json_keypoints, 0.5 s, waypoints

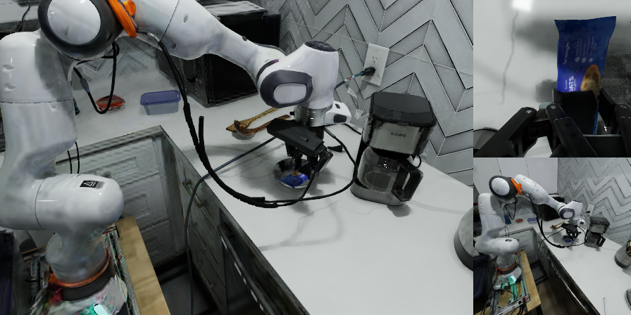R 581 -38 69, 2 2 -100, -25 97 1, 41. Camera 112 -554 602, 37 73 -58, 88 -47 -2
{"arm": {"points": [578.7, -40.0, 188.7, 588.8, -67.9, 68.4, 573.5, -8.4, 69.0]}}

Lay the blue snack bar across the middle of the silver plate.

{"arm": {"points": [598.3, 13.3, 168.9, 600.8, 2.8, 48.9, 594.4, 22.9, 48.9]}}
